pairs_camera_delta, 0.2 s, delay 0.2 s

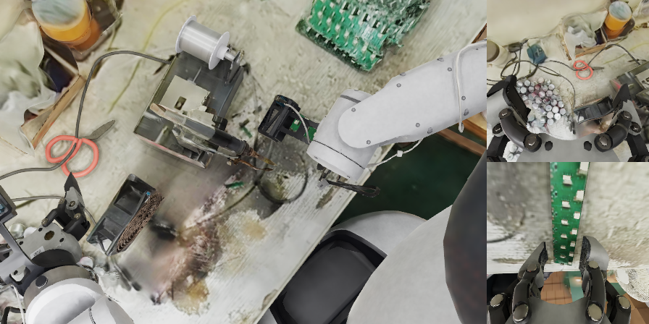R 155 -28 1003, 6 3 100, 49 -87 0, 46. L -271 57 741, -50 -54 68, 80 -59 12, 121. Camera 1002, 0 -16 -99

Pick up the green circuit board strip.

R: position x=-1 y=+1 z=+2 rotation rx=-0.1 ry=-0.1 rz=+0.0 grip=-46
